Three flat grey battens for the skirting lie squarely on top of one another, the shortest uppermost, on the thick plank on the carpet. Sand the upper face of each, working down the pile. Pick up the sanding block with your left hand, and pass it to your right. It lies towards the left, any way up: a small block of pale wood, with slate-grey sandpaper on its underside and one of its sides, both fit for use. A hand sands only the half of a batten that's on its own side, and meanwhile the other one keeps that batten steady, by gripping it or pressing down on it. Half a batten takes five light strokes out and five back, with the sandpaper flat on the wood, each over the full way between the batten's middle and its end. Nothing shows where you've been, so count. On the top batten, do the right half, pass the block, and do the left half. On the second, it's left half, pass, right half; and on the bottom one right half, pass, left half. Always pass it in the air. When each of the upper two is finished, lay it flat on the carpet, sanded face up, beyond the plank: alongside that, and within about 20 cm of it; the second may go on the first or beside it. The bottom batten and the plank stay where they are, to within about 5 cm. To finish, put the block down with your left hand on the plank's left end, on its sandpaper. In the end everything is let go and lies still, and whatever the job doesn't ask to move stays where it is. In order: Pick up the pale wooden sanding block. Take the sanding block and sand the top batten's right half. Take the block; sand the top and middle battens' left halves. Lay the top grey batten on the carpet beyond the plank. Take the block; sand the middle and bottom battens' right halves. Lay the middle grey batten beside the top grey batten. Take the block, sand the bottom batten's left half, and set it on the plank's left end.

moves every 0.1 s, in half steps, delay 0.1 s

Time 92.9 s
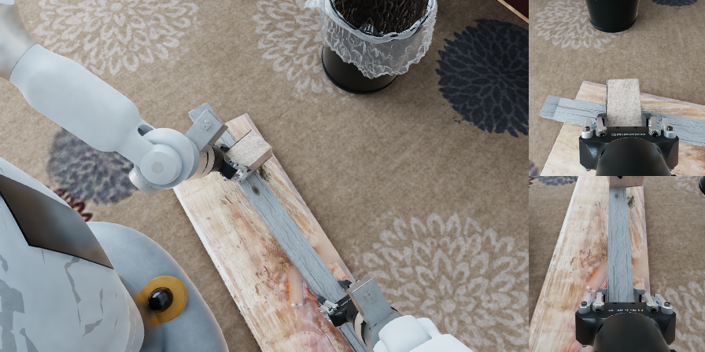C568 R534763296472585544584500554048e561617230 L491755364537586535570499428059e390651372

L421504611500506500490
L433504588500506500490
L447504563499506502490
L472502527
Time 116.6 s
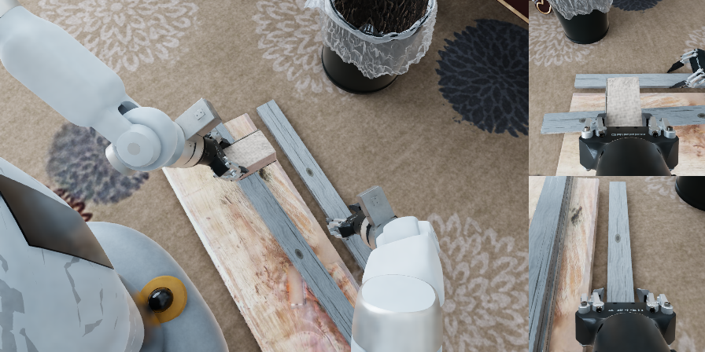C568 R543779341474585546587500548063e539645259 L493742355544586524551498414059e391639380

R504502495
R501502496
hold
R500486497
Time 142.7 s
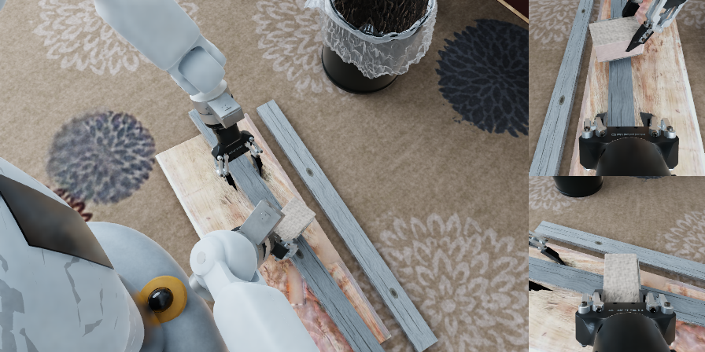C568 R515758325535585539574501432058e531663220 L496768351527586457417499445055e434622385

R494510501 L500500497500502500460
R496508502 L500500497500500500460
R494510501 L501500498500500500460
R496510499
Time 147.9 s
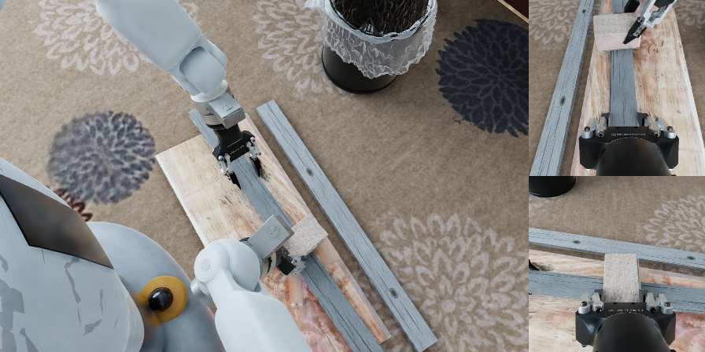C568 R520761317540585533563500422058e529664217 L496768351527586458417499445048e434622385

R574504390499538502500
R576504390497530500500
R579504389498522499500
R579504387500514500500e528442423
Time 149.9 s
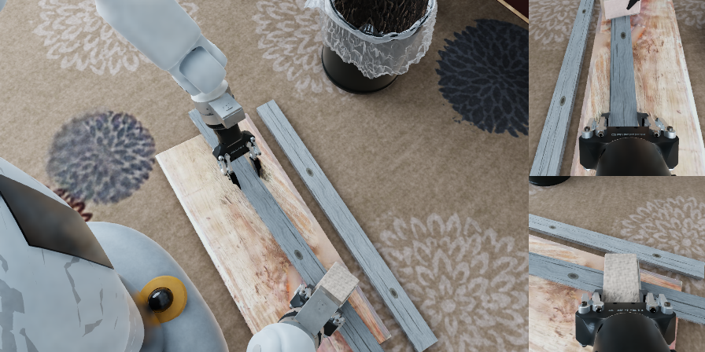C568 R534762295532585541576502435058e539648194 L496768351527586458417499445048e434622385

R428502601
R427502603502502501500
R428504601502506501500
R437506576498508499500e466542585
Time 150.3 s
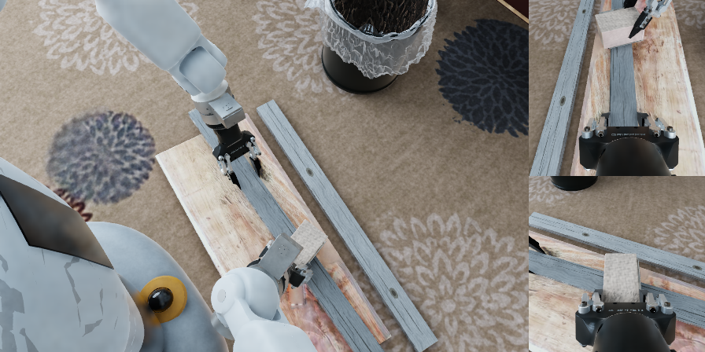C568 R519761316532585542577503436058e535658211 L496768351527586458417499445048e434622385

R450506552497508500500e470530570
R490506503497514498500
R524504465495520496500
R554506423496534499500
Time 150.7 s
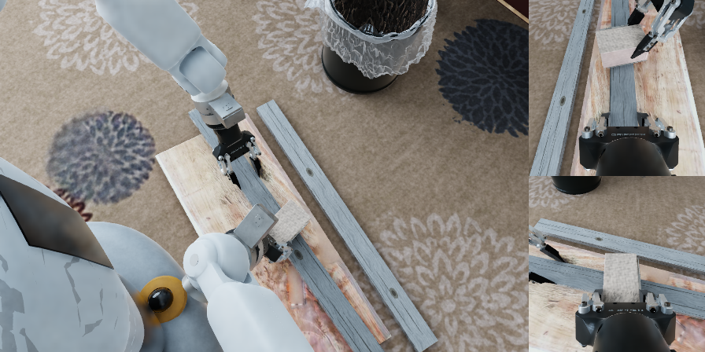C568 R513761323537585537570501429058e530664221 L496768351527586458417499445048e434622385

R575504401497546500500
R586504390498544499500
R584504393500538500500
R585504391500530500500
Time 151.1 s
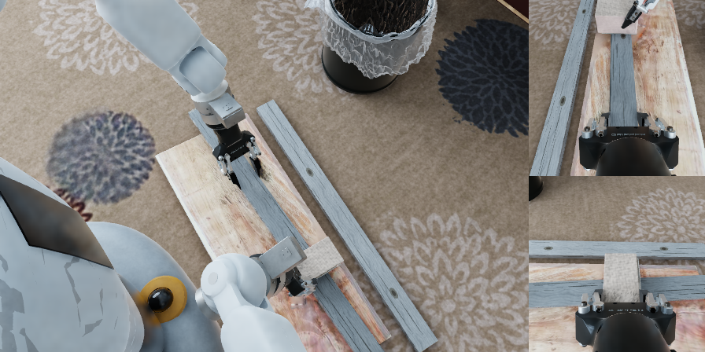C568 R530762304546585524547500412058e531662209 L496768351527586458417499445048e434622385

R585502391500524500500
R583502385499514502500e528440423
R580502382499506502500e529430422
R582502376498498499500
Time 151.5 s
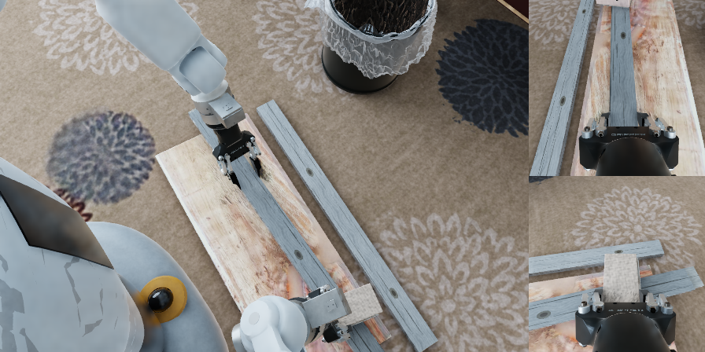C568 R548762282549585518533501406058e535652194 L496768351527586458417499445048e434622385

R578502378498494499500
R555504401499494502500
R536504427500494503500
R499504472503490502500
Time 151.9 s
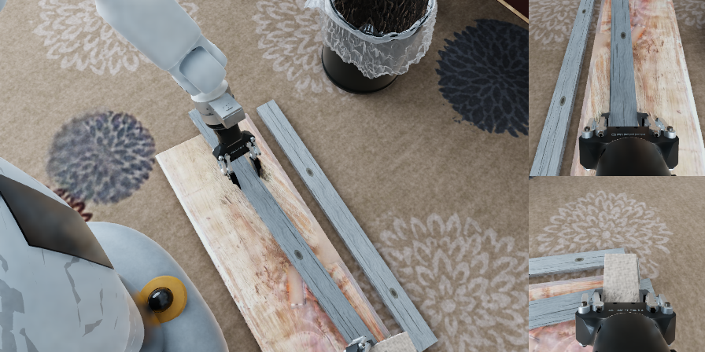C568 R562761261548585521537502407058e538638179 L496768351527586458417499445048e434622385

R474506501502486501500
R443506545500472503500
R431504568499464502500
R424502590502460501500
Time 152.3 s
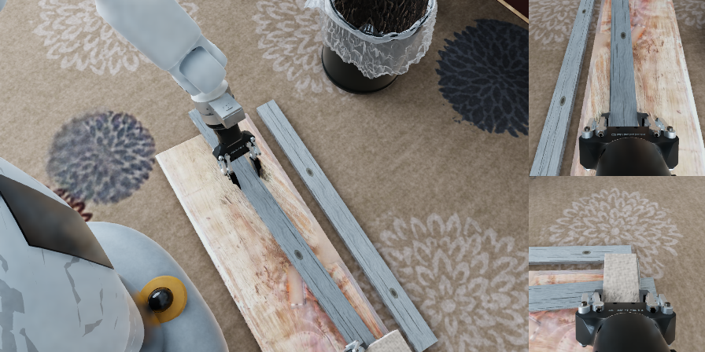C568 R557762264544585528550502414058e538637178 L496768351527586458417499445048e434622385

R423504597502460501500
R424504600502466501500e517530561
R422502599502472501500e516532568
R426502597500478500500
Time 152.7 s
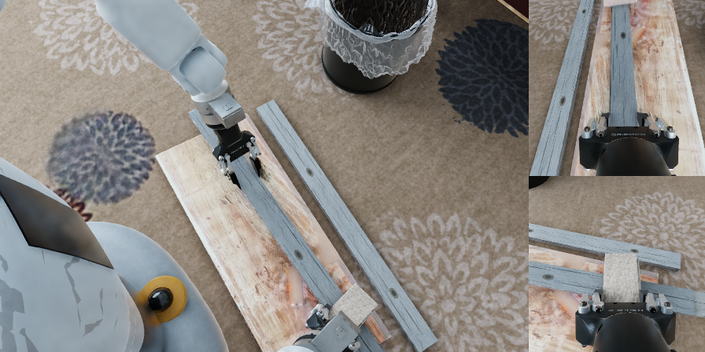C568 R541762284535585539571503429058e540643188 L496768351527586458417499445048e434622385

R430504598500484500500
R428504601500490500500
R426502600
R422504602500502500500
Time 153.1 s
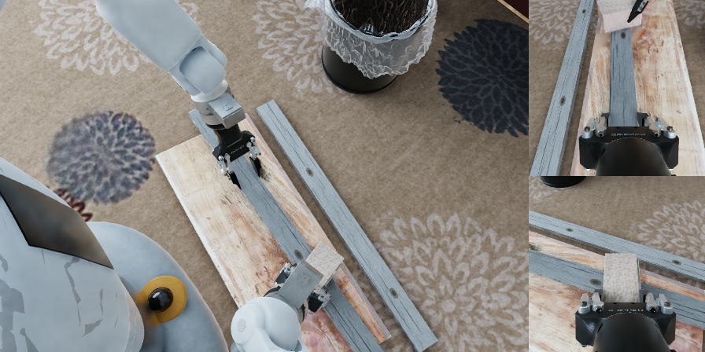C568 R527762305532585542577502437058e539652204 L496768351527586458417499445048e434622385

R425504601500506500500
R436506577499508502500
R452504554497508500500
R490506500497514498500
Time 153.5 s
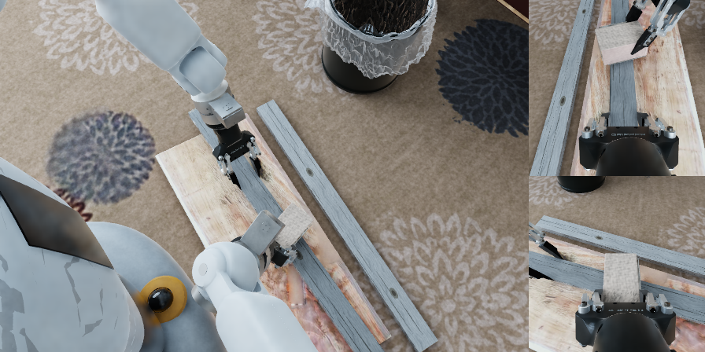C568 R513761324533585540575502434058e532662219 L496768351527586458417499445048e434622385

R518506463497520498500
R555508421496534499500e505494464
R574504403497546500500e509488449
R587504393498544499500
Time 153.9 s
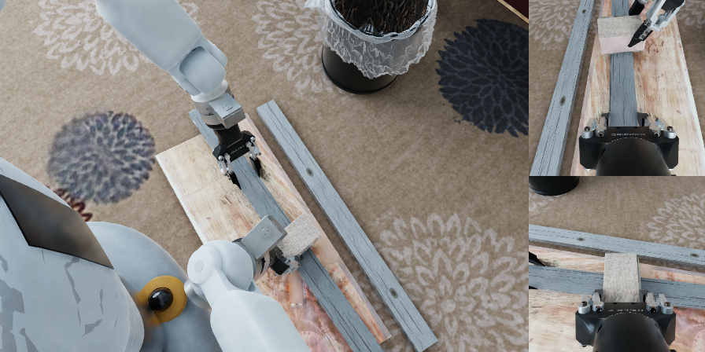C568 R520762315542585531560500420058e531663217 L496768351527586458417499445048e434622385

R583504395500538500500
R585504391498530499500
R585504391497522500500
R582504386499514502500
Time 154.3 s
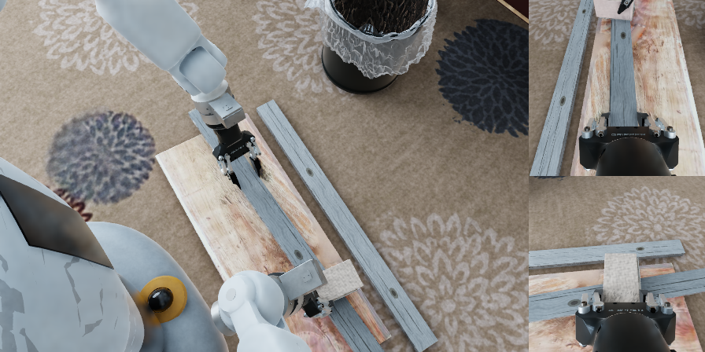C568 R539762294548585520538500407058e534657203 L496768351527586458417499445048e434622385

R581502381500508500500
R575502379500500500500e523424420
R574504380499494502500e521418423
R558502401499492502500
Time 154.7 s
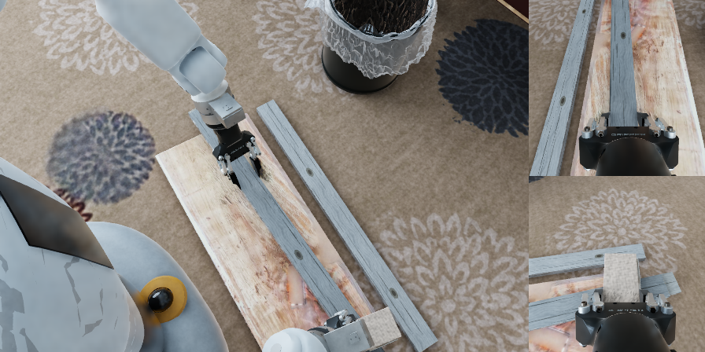C568 R555762271548585519535501406058e538645187 L496768351527586458417499445048e434622385

R541502426500494500500
R515498464
R502492481
R495494496
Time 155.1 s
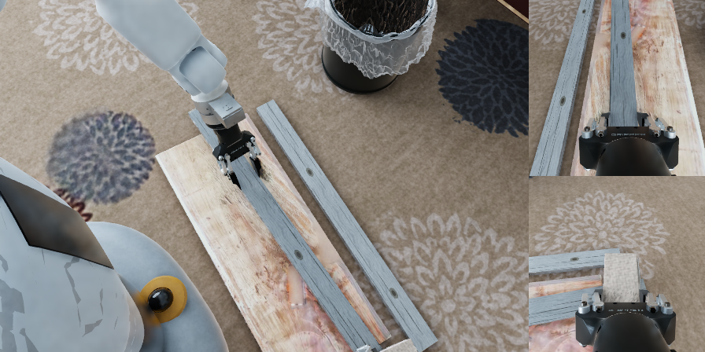C568 R563761259548585521538501408058e539635178 L496768351527586458417499445048e434622385

hold
hold
hold
R498506499502500501500
R497512498
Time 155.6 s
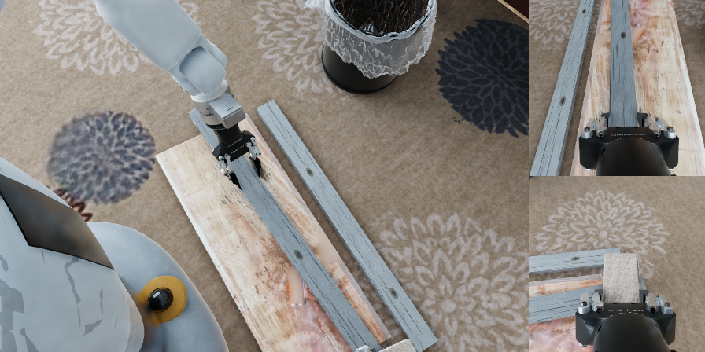C568 R562760259547585521538502408058e539635178 L496768351527586458417499445048e434622385

R484512505500494500500
R467510517499486502500
R445508546500474503500
R435504569502464501500
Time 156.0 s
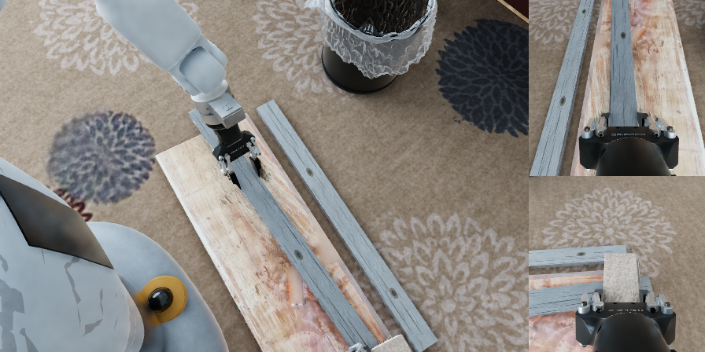C568 R560762260546585524543502410058e539636178 L496768351527586458417499445048e434622385

R423504592502460501500
R422504596502462501500
R419504599500466503500
R419504597500470503500
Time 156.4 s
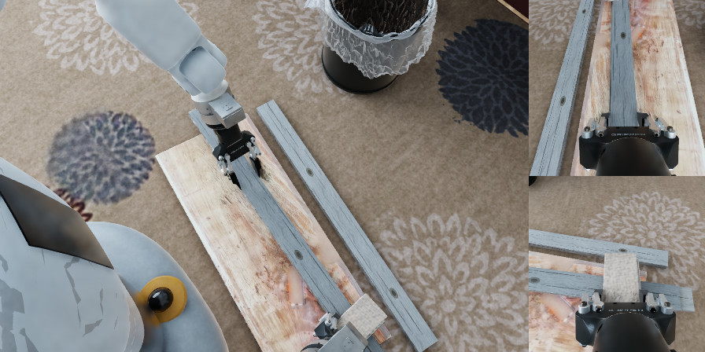C568 R546762280538585537567502426058e540641186 L496768351527586458417499445048e434622385

R419504599500478503500
R426504597500484500500e504542581
R424504600500490500500e497546590
R425504599
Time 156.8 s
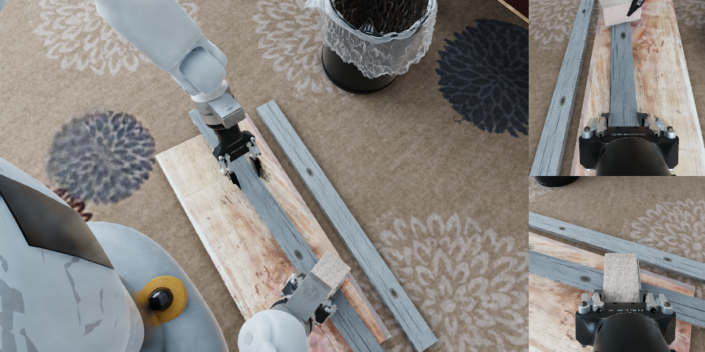C568 R530762300532585542577502436058e540649200 L496768351527586458417499445048e434622385

R425504599499502502500
R425504599500506503500
R436504577500508500500
R452504554498510499500
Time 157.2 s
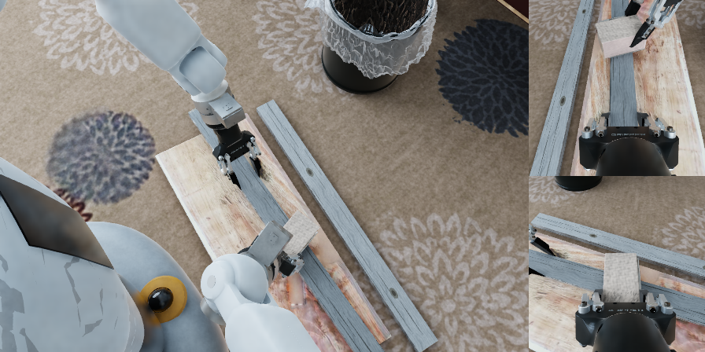C568 R515762320533585541576502435058e535660217 L496768351527586458417499445048e434622385

R488506503496516499500
R517504465496520499500
R557506422496534499500
R575504401497546500500
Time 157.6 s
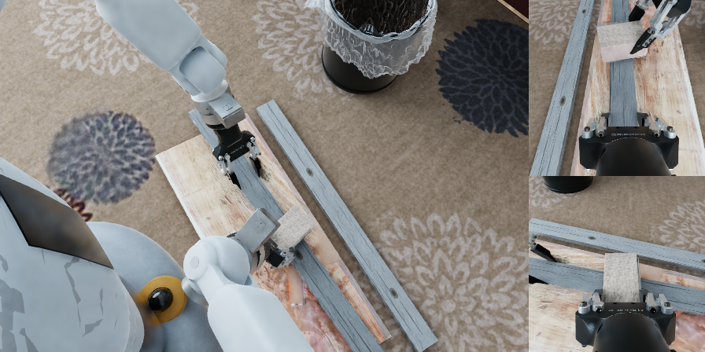C568 R516762319539585535566500425058e531663220 L496768351527586458417499445048e434622385

R585504391498544499500
R584504393500540500500
R585504391499532502500e525462431
R586504390499524502500e530452430
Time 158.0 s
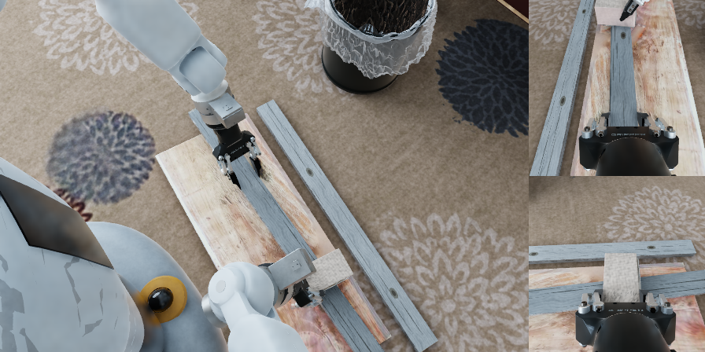C568 R534762298548585522541500409059e533660207 L496768351527586458417499445048e434622385

R588502384498512499500
R582502382498506499500
R579504377497500500500
R575502379499494502500
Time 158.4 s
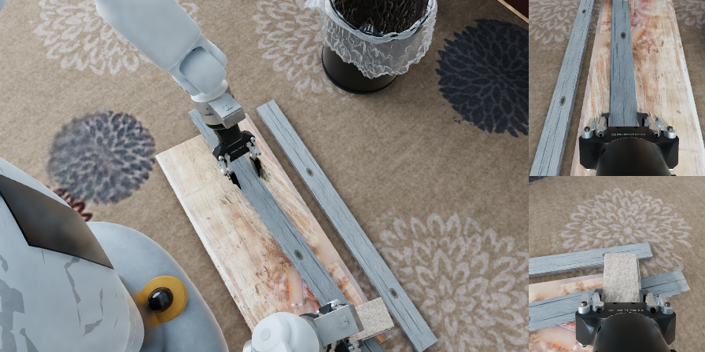C568 R552762276549585518534500406058e538648191 L496768351527586458417499445048e434622385

R556502400502494501500
R537502425502496501500
R497504475502490504500
R475504503500486503500
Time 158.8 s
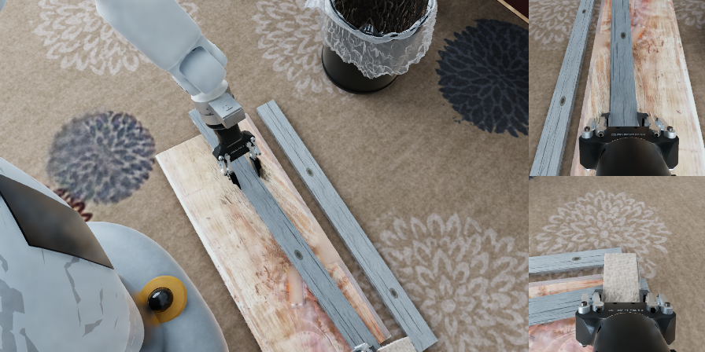C568 R562762259547585522538502408058e539636179 L496768351527586458417499445048e434622385

R446504547502474501500
R434504570500464500500
R424502590502460501500e517520543
R425502596502460501500e518520552
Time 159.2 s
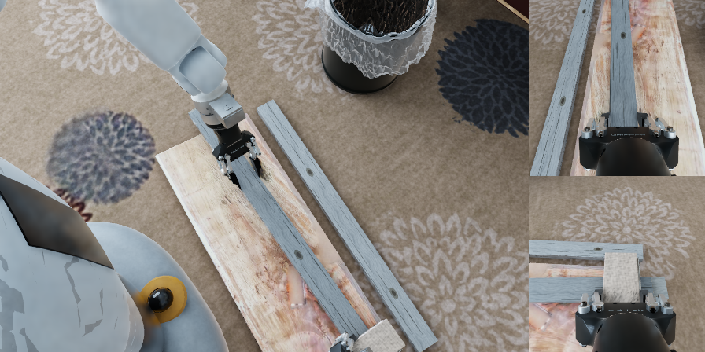C568 R553762268542585531556502417058e539638181 L496768351527586458417499445048e434622385

R424502603502464501500
R424502603502470501500
R426502600500480500500
R429502599500486500500
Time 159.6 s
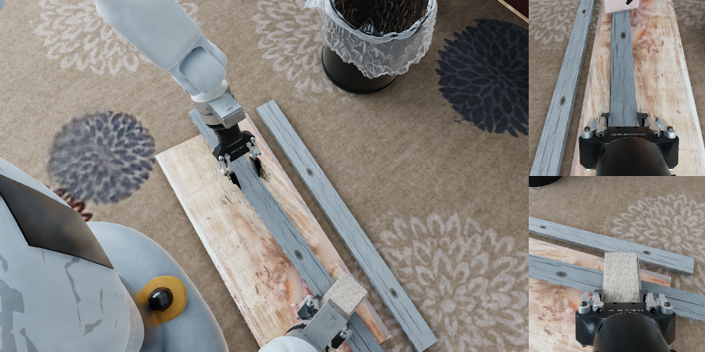C568 R537762289534585540574502433058e542644193 L496768351527586458417499445048e434622385

R424502603502490501500
R428502601
R427502603500502500500
R425502601499508502500e465552602
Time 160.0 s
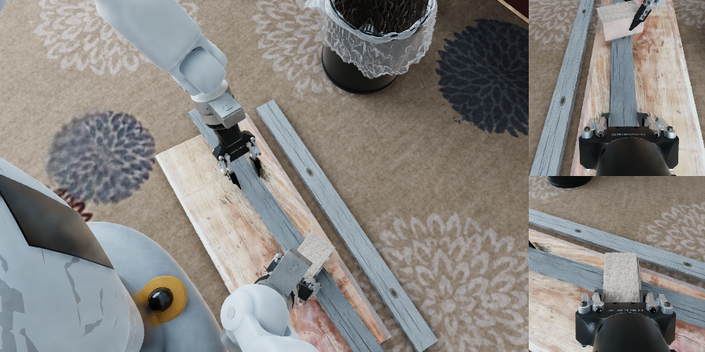C568 R523762310532585542577502437058e539654209 L496768351527586458417499445048e434622385

R436504577499508502500e465542586
R454502558500508500500
R493506502497516498500
R517504465495520496500
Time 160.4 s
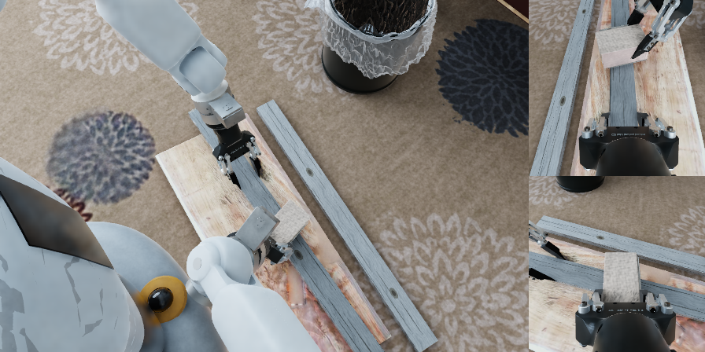C568 R512762324535585539573502432058e533662223 L496768351527586458417499445048e434622385

R554506423494534498500
R574504403499546502500
R586504394500544500500
R584504393500538500500
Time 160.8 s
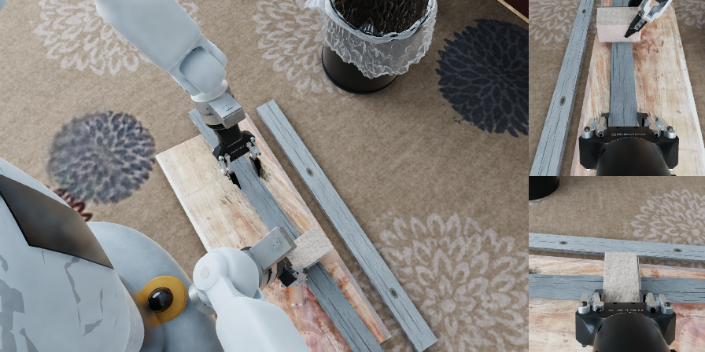C568 R525762309545585528553500415058e532662215 L496768351527586458417499445048e434622385

R585504391499530502500
R586502390499524502500e526454429
R586502384498516499500e527442425
R581502383498506499500
